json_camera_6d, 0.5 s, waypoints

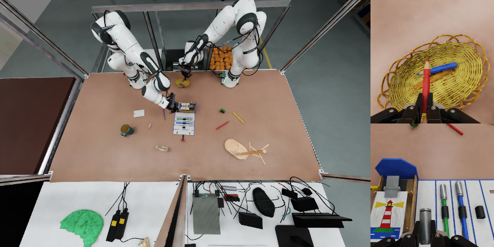R -70 -125 1010, 63 29 72, -5 94 -33, 17. L 3 -489 1196, -14 56 82, -84 -50 20, 10. Camera 1039, -2 -33 -94
{"right": {"position": [-0.070, -0.125, 1.010], "rotation": [0.774, -0.173, -0.608, -0.050, 0.942, -0.333], "gripper": 0.017}, "left": {"position": [0.003, -0.489, 1.196], "rotation": [-0.518, 0.660, -0.543, -0.844, -0.499, 0.199], "gripper": 0.010}}

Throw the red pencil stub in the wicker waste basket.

{"right": {"position": [-0.069, -0.126, 1.010], "rotation": [0.773, -0.173, -0.611, -0.049, 0.943, -0.329], "gripper": 0.000}, "left": {"position": [0.003, -0.487, 1.195], "rotation": [-0.523, 0.654, -0.547, -0.839, -0.506, 0.198], "gripper": 0.000}}
